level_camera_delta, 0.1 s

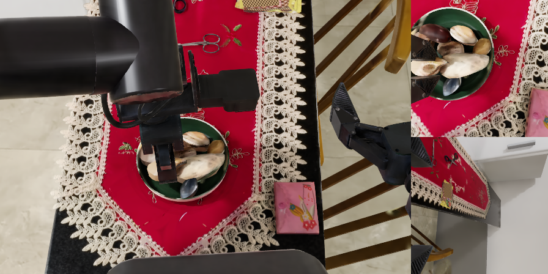R 214 676 478, -15 25 96, 99 2 15, 103. L -68 844 433, 0 100 -1, 12 -1 -99, 21. Camera 879, -1 87 50, 100 1 0

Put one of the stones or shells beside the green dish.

L483470481501512500479
